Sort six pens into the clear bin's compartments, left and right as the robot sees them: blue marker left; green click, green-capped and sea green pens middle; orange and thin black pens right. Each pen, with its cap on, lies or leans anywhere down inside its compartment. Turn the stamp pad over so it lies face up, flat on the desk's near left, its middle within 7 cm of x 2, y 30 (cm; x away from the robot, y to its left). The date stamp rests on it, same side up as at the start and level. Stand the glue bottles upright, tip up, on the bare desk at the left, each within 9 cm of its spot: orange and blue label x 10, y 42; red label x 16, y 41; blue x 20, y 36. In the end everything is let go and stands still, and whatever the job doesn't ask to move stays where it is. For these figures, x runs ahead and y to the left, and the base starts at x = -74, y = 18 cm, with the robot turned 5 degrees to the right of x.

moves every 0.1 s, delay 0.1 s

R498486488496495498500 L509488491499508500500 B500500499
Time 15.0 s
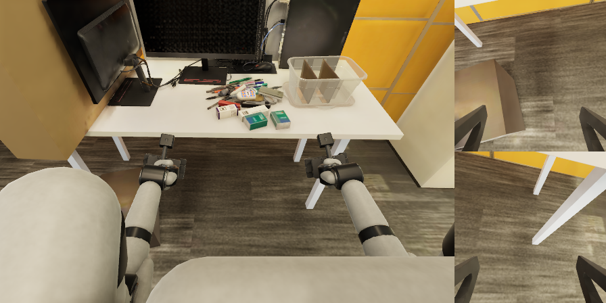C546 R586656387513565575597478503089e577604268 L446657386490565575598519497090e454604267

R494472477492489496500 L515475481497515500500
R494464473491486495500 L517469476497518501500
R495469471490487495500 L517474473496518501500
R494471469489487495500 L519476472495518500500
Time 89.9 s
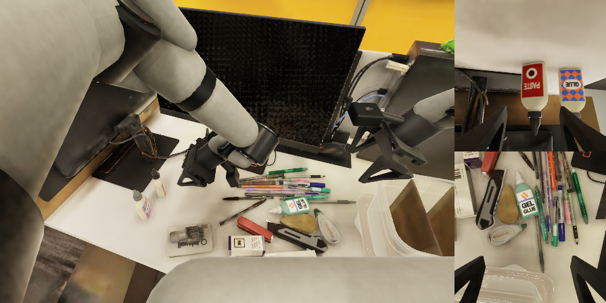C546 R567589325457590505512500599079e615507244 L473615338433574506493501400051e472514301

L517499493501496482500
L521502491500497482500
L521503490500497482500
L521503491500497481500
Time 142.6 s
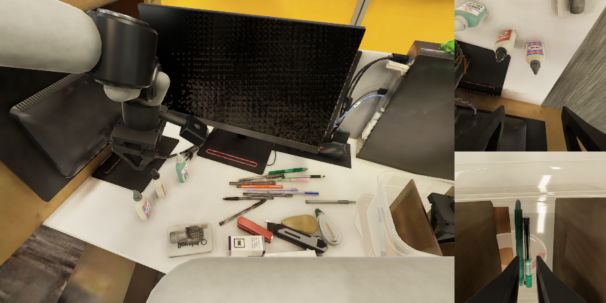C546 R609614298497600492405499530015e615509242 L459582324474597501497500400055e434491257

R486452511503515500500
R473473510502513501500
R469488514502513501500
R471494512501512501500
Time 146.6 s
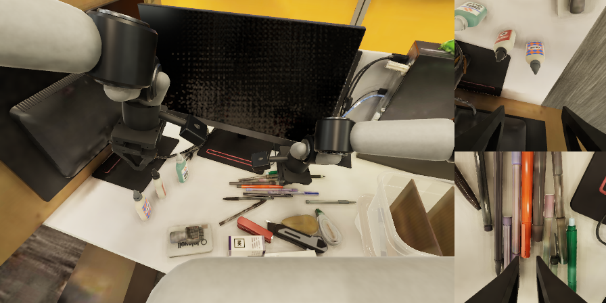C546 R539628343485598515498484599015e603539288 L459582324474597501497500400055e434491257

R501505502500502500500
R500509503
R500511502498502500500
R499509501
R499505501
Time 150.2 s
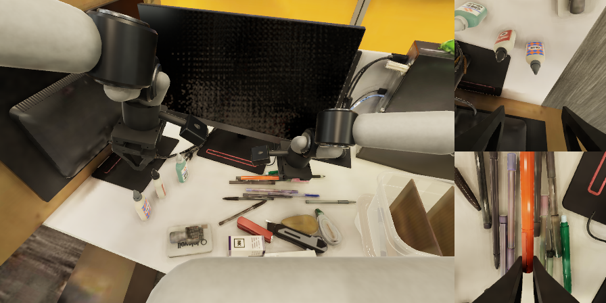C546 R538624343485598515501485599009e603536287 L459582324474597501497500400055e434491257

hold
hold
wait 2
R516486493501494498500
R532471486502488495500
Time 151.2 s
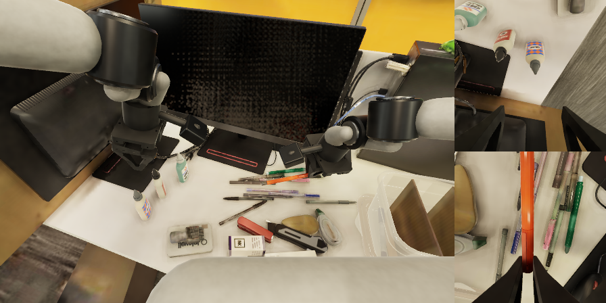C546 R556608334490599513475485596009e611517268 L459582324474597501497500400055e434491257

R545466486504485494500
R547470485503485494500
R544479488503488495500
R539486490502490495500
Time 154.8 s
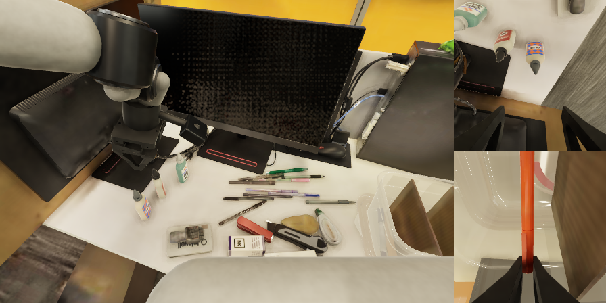C546 R635612315505595531403497525009e614508241 L459582324474597501497500400055e434491257

R500512497
R501511497
R500512496
R500512496
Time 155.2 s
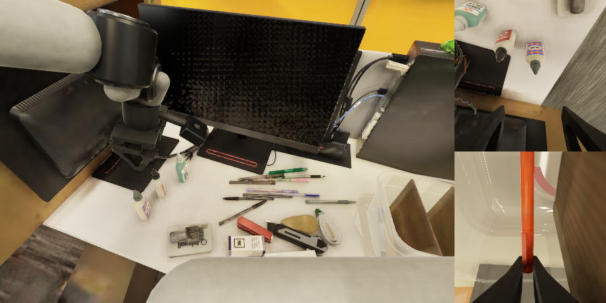C546 R635614315505595531403497525009e615509242 L459582324474597501497500400055e434491257

R500510497
R499507497
R500505497
R500504497
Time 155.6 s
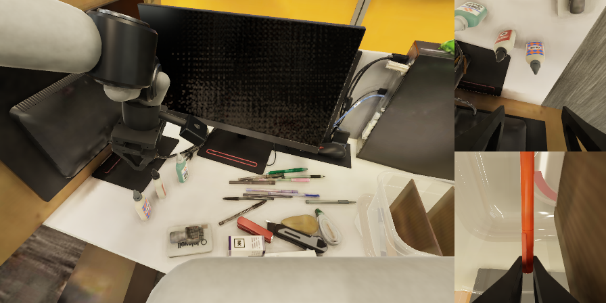C546 R635616315505595531403497525009e615510243 L459582324474597501497500400055e434491257

R500504497
R500503497
R500504497
R500503497
R500502498
hold
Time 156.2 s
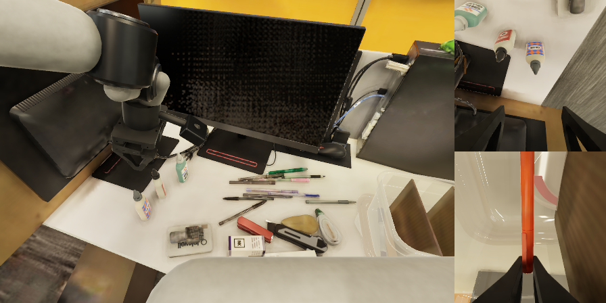C546 R635617314504595530403497525009e615510244 L459582324474597501497500400055e434491257

hold
hold
R500500500500499500514
R500500500500499500505
hold
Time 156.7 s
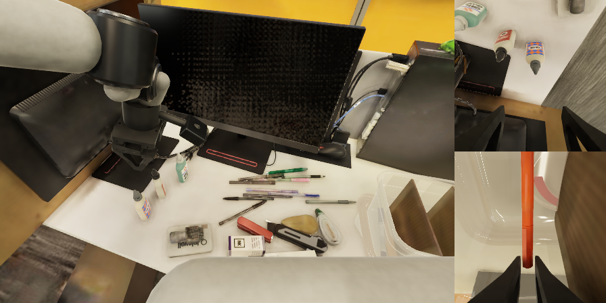C546 R635617314504595530403497524018e615510244 L459582324474597501497500400055e434491257

hold
hold
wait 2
R500476500
R500453500
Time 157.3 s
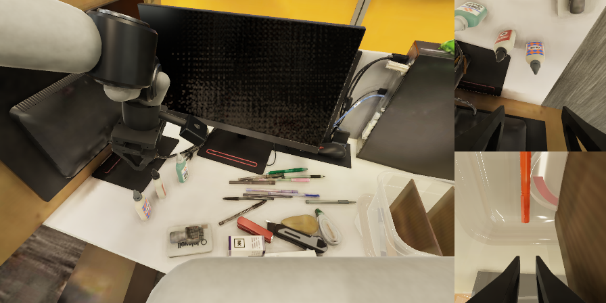C546 R635617313504596529403497524014e615510243 L459582324474597501497500400055e434491257

R487444508502506499500
R474450513502511499500
R462474510500512501500
R465489511500512500500
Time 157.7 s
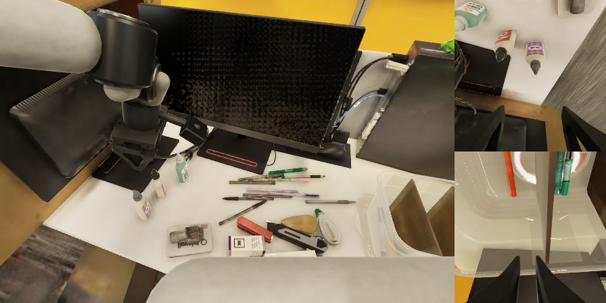C546 R628600316507596528406497533014e612505235 L459582324474597501497500400055e434491257

R466495511500512500500
R465497511500512500500
R464498511500512500500
R463498511500512501500
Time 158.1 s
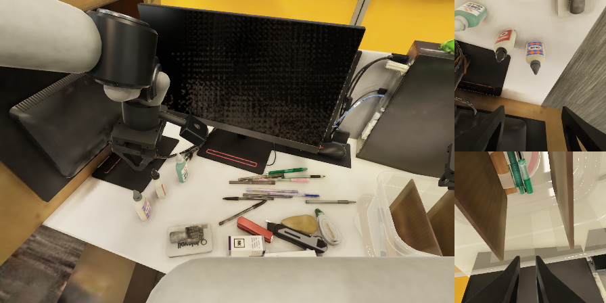C546 R614598320513596526414498550014e612505234 L459582324474597501497500400055e434491257

R463498510500512501500
R463498510500512500500
R461498510499512500500
R461498510499512501500
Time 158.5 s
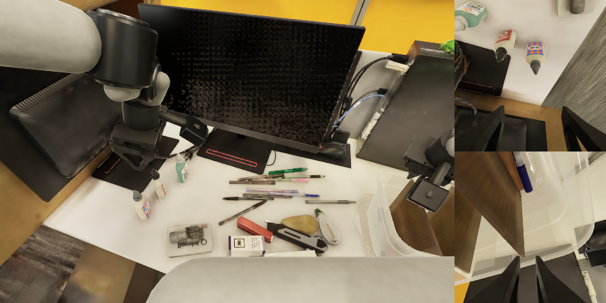C546 R600598324517596523425497566014e613505238 L459582324474597501497500400055e434491257

R461498510500512501500
R462499509499512500500
R461501508499510501500
R461502509499510501500
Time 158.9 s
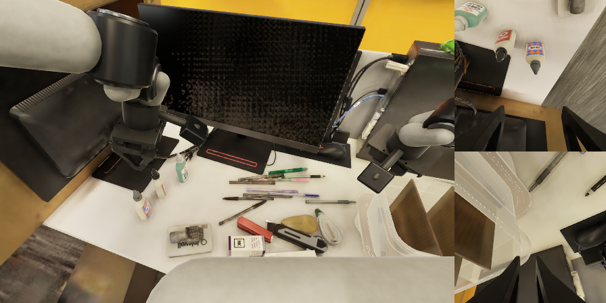C546 R584598330521596520440496580014e613508249 L459582324474597501497500400055e434491257

R461503508498510501500
R472502505499505501500
R472504504499504501500
R470506507499508500500
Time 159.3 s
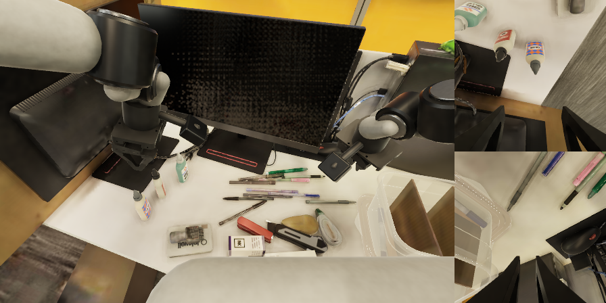C546 R574599333522596518448496586014e612510260 L459582324474597501497500400055e434491257

R460508509498507501500
R473506505498503501500
R476508505498503501500
R474510508499506500500
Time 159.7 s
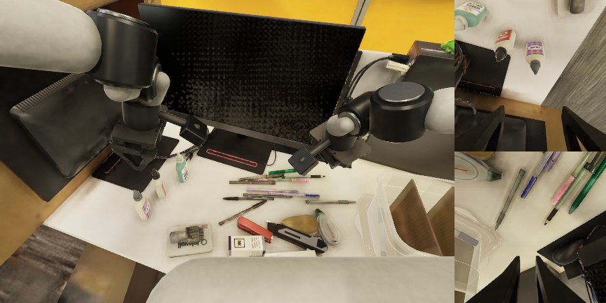C546 R562601336523596515456496590014e608515272 L459582324474597501497500400055e434491257

R464512510499504501500
R473508504
R476508506498503500500
R473510509499506500500
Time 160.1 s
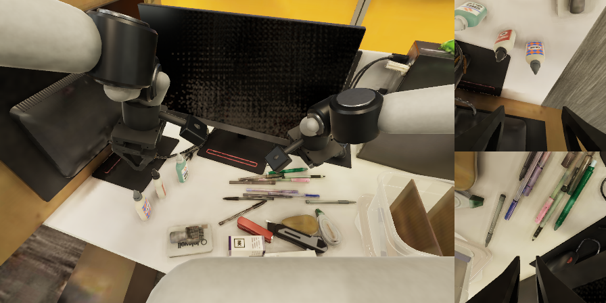C546 R552605340524596514461496592014e602521284 L459582324474597501497500400055e434491257

R464513510499504501500
R473509503
R476508505499503500500
R473509509499505500500
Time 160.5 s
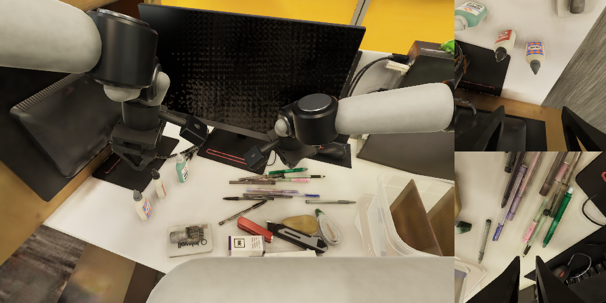C546 R541609343524596512466497594014e594527293 L459582324474597501497500400055e434491257

R464512510498504501500
R473508505
R476509505499503501500
R474512508499505500500
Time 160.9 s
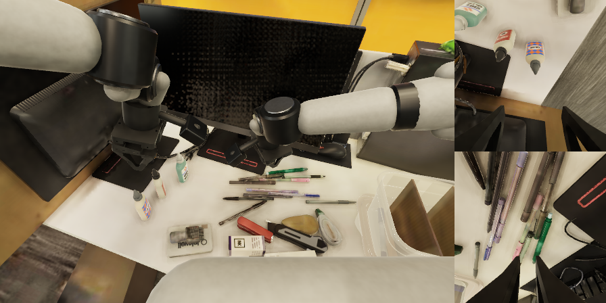C546 R531614347524596510471498596014e584532300 L459582324474597501497500400055e434491257

R468514508499505500500
R473509504
R485512501499503501500
R495516501499505501500
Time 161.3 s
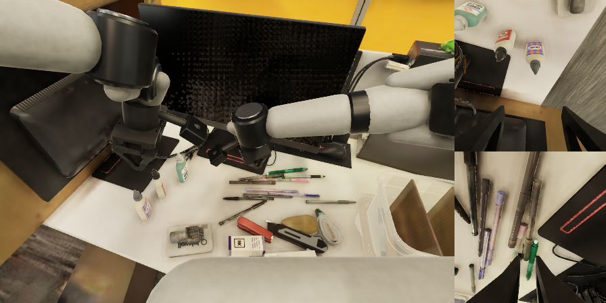C546 R521619350525596508476498597014e574538305 L459582324474597501497500400055e434491257

R498517501499505500500
R497513501500504500500e491507502
R494509501
R497508499499502501500
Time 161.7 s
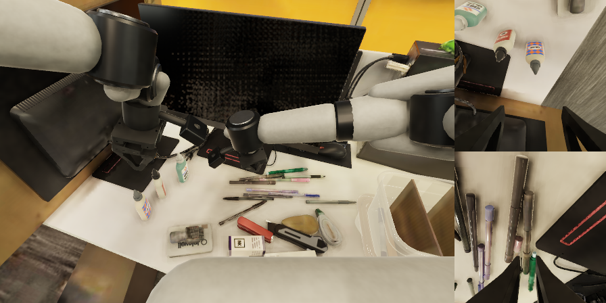C546 R521624351526596507482498598014e571542306 L459582324474597501497500400055e434491257

R498508499
R499508499499503500500
R497507500
R496507500500502501500
